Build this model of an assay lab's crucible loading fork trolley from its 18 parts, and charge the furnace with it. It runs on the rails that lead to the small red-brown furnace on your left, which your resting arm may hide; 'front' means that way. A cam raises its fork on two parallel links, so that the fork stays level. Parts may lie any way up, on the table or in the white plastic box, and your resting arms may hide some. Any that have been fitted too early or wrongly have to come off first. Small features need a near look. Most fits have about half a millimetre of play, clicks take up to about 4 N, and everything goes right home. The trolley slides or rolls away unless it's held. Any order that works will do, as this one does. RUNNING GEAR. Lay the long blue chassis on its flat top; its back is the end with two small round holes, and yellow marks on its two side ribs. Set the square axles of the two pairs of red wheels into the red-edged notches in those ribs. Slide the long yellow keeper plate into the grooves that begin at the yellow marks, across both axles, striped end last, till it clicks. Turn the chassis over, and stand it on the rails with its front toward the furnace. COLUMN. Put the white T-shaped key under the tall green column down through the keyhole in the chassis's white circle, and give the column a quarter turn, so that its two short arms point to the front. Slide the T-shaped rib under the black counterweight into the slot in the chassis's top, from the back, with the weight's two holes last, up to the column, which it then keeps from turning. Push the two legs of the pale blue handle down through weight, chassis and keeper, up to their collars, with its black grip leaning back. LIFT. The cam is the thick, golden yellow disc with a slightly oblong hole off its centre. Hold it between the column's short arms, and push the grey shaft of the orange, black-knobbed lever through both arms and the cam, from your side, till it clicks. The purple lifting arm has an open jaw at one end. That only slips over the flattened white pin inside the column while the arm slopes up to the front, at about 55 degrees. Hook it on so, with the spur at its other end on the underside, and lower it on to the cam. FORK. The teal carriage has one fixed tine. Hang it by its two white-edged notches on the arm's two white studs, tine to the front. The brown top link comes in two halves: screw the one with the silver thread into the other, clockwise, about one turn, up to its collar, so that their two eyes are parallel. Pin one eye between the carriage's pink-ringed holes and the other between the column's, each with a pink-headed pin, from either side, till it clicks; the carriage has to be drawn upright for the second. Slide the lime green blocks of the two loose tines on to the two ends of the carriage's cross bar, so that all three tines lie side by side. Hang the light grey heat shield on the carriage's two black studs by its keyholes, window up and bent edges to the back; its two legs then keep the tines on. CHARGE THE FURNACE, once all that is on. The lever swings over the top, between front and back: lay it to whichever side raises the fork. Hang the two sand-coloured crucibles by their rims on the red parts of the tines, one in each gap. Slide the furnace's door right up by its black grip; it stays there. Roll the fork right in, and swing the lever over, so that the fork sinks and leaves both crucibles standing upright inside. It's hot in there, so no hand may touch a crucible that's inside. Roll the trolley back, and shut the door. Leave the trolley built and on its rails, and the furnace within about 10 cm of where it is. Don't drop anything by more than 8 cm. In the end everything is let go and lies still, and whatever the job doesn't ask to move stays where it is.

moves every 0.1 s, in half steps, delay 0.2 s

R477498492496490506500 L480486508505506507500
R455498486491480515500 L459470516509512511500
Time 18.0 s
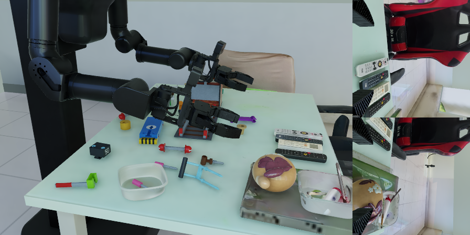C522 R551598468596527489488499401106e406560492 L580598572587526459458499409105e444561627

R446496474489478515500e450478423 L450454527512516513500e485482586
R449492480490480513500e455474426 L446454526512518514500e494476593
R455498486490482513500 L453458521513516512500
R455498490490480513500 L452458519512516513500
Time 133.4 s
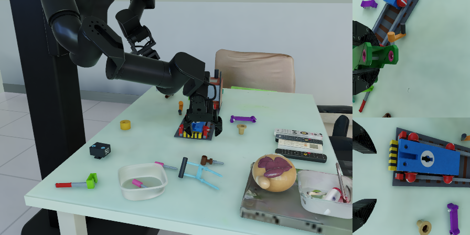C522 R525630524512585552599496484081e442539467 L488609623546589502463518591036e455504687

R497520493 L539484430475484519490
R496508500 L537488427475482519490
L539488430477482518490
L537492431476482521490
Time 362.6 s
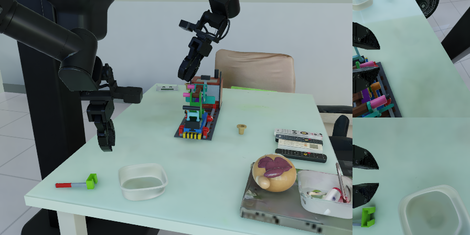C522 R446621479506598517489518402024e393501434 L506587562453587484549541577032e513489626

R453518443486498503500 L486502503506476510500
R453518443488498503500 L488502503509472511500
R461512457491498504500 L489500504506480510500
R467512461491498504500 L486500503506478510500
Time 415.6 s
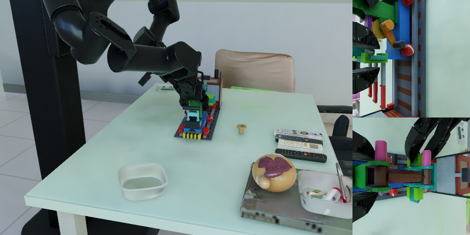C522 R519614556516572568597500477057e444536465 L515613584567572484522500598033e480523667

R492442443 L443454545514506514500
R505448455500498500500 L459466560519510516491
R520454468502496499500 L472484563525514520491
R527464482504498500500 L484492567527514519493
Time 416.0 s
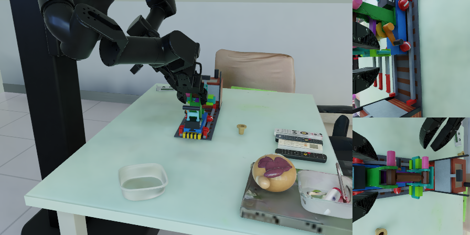C522 R517604547515572568597501477057e441531457 L504604591562578487526495596033e477515673

R531476485504498500500 L491490562525514518500e475456529
R519488493 L491492564525512518500
R509494496 L489492565525512520500
L489494565525514520500
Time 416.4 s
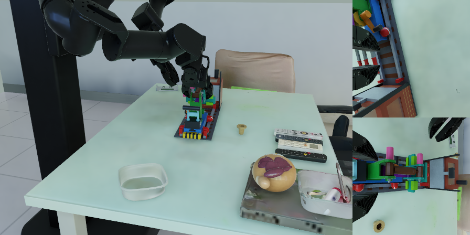C522 R521598544514570571598502479057e442529456 L498604606545589500539480590025e473504680

L496492564526514517500
L495496567527514519500
L495496567527514519500
L495496569526512517500
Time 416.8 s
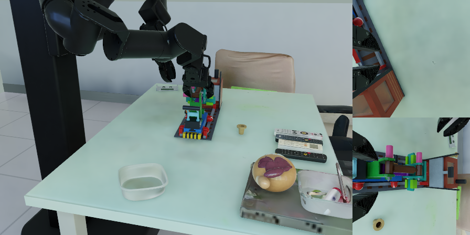C522 R522598544514570570598502479057e443528456 L493603618532594511551473582025e472500682

L493496568526514517500
L492496566527514519500
L492498566527514519500
L492498566525514520500
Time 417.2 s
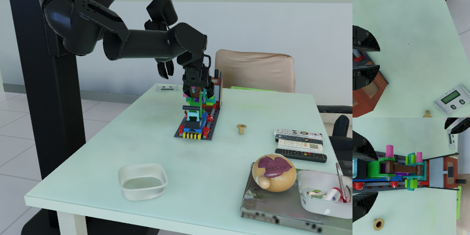C522 R522597543514570570598502479057e443528456 L489603634518594530565466568025e474500681

L487500568526514522500
L487500568528514521500e510524487
L484500567528514521500e510526487
L481502566526512522500
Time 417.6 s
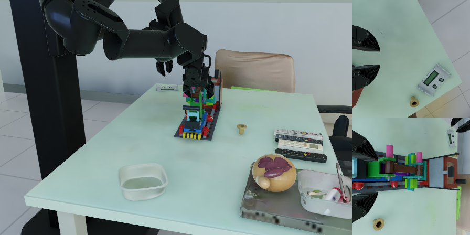C522 R522597543514570570598502479057e443528456 L486602649508588547577465553025e477502679

L482500568526514522500
L482502568529514523500
L482502568529514523500
L482512568528514521500
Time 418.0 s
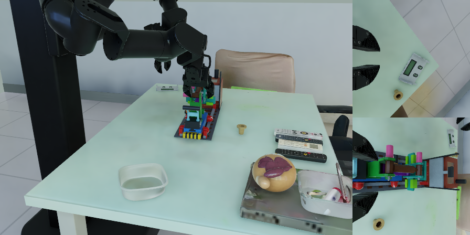C522 R522597543514570570598502479057e443528456 L482602662499578562587470538025e479507676

L483520570528514521500
L489514541517508515500e527508476
L488520539516508513500e531510470
L494530550520512513500
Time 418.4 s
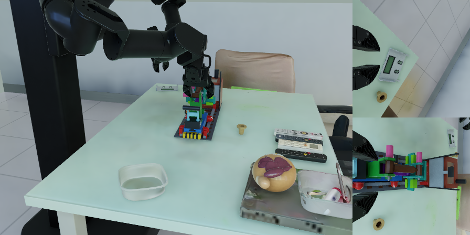C522 R522597543514570570598502479057e443528456 L477605674495566575594478526025e483512670

L489526543517510515500
L488532539516508513500
L489544543519508514500e520546449
L486548545519508516500e519550441
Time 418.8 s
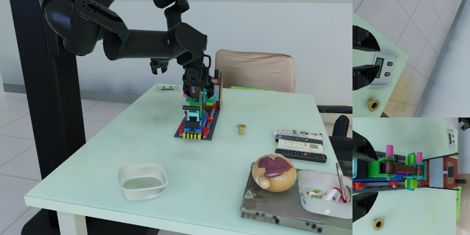C522 R522597543514570570598502479057e443528456 L476610682495558582597483518025e487517664

L492548544519512514500
L489548543516510513500
L487542533513506512500
L492534523512504508500e499540449
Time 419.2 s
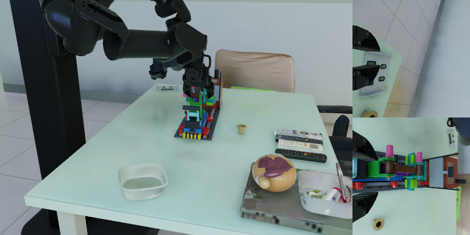C522 R522597543514570570598502479057e443528456 L474620691495546589599491510025e489527654

L492528518509504507500e503530449
L503520518509506505500
L500516517506504504500
L497510510
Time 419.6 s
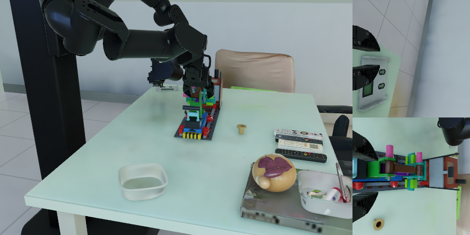C522 R522597543514570570598502479057e443528456 L472628696495539592600497506025e487536644

L499508507503502503500e507508469
L499510507505502502500e510510459
L510508509504506500500
L505508513505504502500
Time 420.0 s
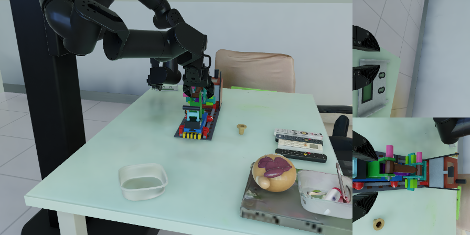C522 R522597543514570570598502479057e443528456 L471631697495537593600500505025e487539639

L500510511
L500506504e501508476
Le506502483
L509498501
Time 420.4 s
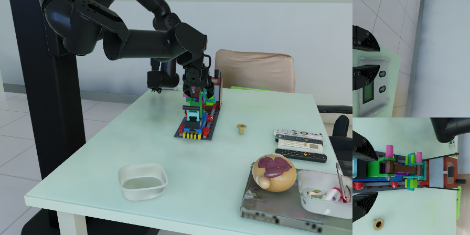C522 R522597543514570570598502479057e443528456 L470632700496535594600501504025e486541635

hold
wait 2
L501508513
L502514525
L498512527
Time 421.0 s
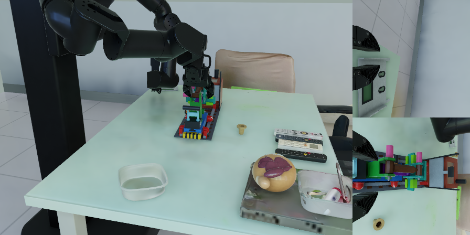C522 R522597543514570570598502479057e443528456 L471633700497535594600501503025e486542634

L498508522
L499508520e497506486
L500506517e498506486
L509502516
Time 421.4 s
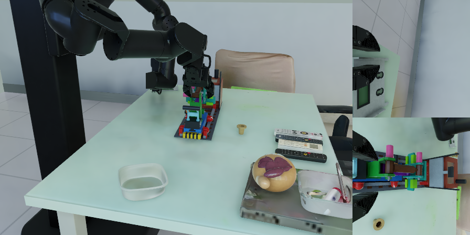C522 R522597543514570570598502479057e443528456 L471635705496535594600501504025e485543634

L504500511
L499502509
L499504513
L500504515
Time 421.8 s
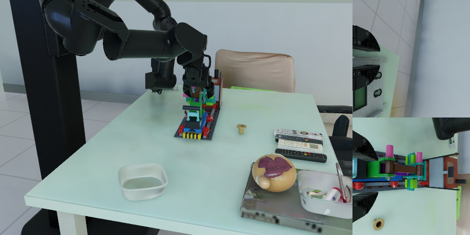C522 R522597543514570570598502479057e443528456 L471636707497535594600501503025e485543632

L499502509502500499475
L499500503502500499475e498504490
L498500501500500500484
hold
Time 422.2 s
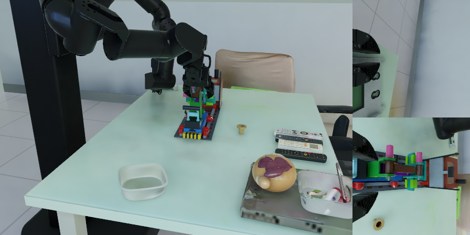C522 R522597543514570570598502479057e443528456 L471636709497534594600501503010e484544632

hold
hold
hold
hold
